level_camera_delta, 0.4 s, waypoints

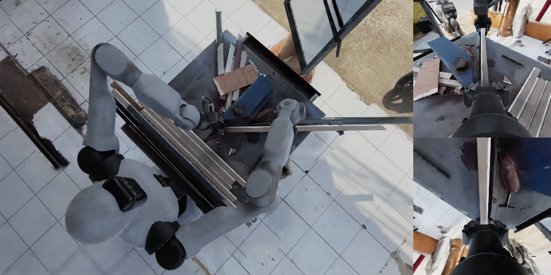R 435 1163 281, 39 92 1, -1 0 100, 28. L 108 1160 275, 63 78 1, 2 0 -100, 28. Camera 1219, 0 98 20, 100 0 0

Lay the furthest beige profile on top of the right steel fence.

R499502501500500500472 L503497499500500499514
